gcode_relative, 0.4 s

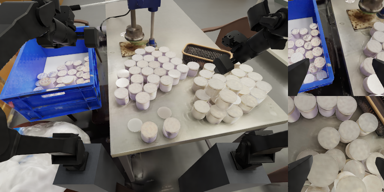R 313 -271 191, 44 13 -89, 48 -87 11, 86. L 354 301 270, 75 1 -67, 1 -100 -1, 86. Camera -139 55 552, 63 0 -77, 0 -100 -1

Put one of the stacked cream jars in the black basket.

T1 G91 G1 X-30.5 Y12.3 Z-34.5 A-0.2 B10.2 C16.3 S86.0
